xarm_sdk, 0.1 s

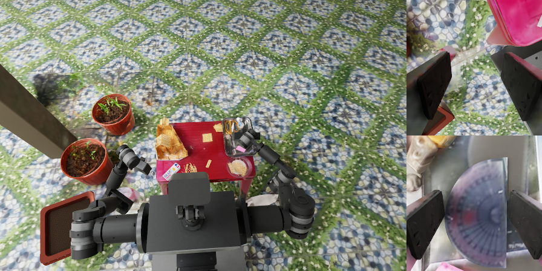R 578 -336 19, 41 -3 -91, -7 -100 0, 56. L 357 300 102, 7 -4 -100, -50 -86 0, 44. Camera -115 -25 1266, 51 -3 -86, -6 -100 0
right.set_servo_cartesian([577.9, -335.6, 18.7, -179.9, -24.3, -4.1])
right.set_gripper_position(552)
left.set_servo_cartesian([357.5, 300.0, 101.7, -179.9, -4.5, -30.2])
left.set_gripper_position(432)

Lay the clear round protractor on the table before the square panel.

right.set_servo_cartesian([577.4, -334.4, 40.6, -180.0, -24.3, -3.8])
right.set_gripper_position(525)
left.set_servo_cartesian([357.5, 300.1, 101.7, -179.9, -4.5, -30.2])
